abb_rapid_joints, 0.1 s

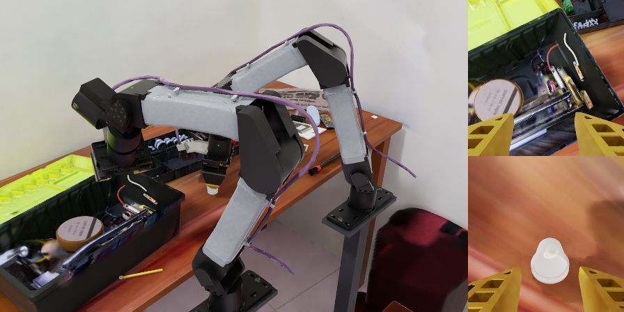R joints 34 109 75 -48 -1 -4, 308 -20 42, 10 8 -99, 61 -79 0, 47. L joints 17 67 62 -56 20 32, 281 260 203, 55 -18 -82, -33 -94 -1, 50. Camera -482 670 733, 62 -60 -51, -69 -72 0
T_ROB_R: MoveAbsJ [33.9,109.2,74.7,-48.1,-0.6,-3.6], vmax, fine, tool0;
T_ROB_R: g_MoveTo 47.4;
T_ROB_L: MoveAbsJ [17.4,66.5,62.1,-55.8,19.7,31.6], vmax, fine, tool0;
T_ROB_L: g_MoveTo 50.5;

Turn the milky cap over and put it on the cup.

T_ROB_R: MoveAbsJ [33.8,103.5,82.1,-59.0,-0.5,-3.6], vmax, fine, tool0;
T_ROB_R: g_MoveTo 48.2;
T_ROB_L: g_MoveTo 49.8;
